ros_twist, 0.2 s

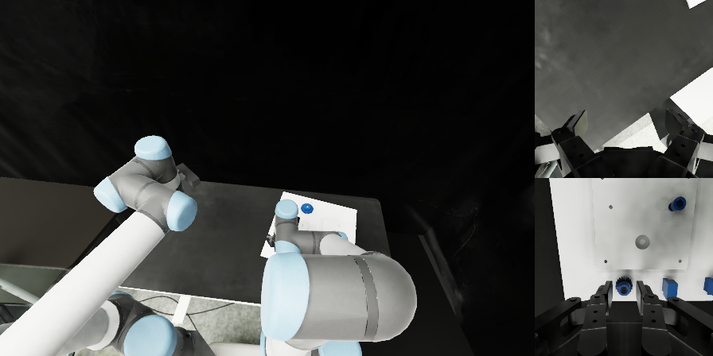R 360 -109 44, 0 0 -100, -27 -96 0, 27. L 335 247 307, 3 0 -100, -68 -74 -2, 85. Camera -127 -43 964, 70 1 -71, 3 -100 3

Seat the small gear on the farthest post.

right_twist: {linear: {x: -0.001, y: 0.004, z: -0.018}, angular: {x: 0.00, y: 0.00, z: 0.00}}
right_gripper: {position: 0.027}
left_twist: {linear: {x: 0.000, y: 0.000, z: 0.000}, angular: {x: 0.00, y: 0.00, z: 0.00}}
left_gripper: {position: 0.085}
